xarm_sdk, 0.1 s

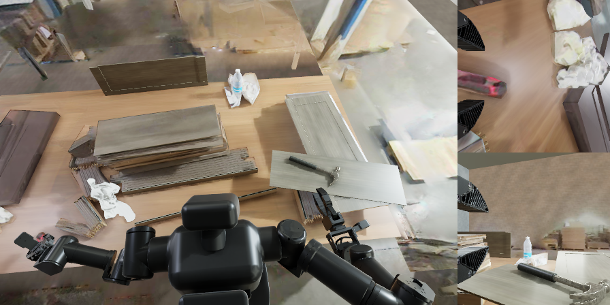R 244 -447 282, 98 18 0, -1 0 -100, 45. L 188 857 85, 38 69 -61, 85 -52 -6, 65. Camera -175 -42 1289, 55 -3 -83, -8 -100 -2
right.set_servo_cartesian([244.0, -447.4, 282.0, -90.2, 0.3, -79.4])
right.set_gripper_position(363)
left.set_servo_cartesian([188.1, 857.4, 84.9, -174.1, -52.1, 53.6])
left.set_gripper_position(523)

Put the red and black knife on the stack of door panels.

right.set_servo_cartesian([244.0, -447.2, 281.9, -90.3, 0.3, -79.4])
right.set_gripper_position(364)
left.set_servo_cartesian([186.4, 853.7, 71.4, -179.7, -50.2, 58.0])
left.set_gripper_position(522)
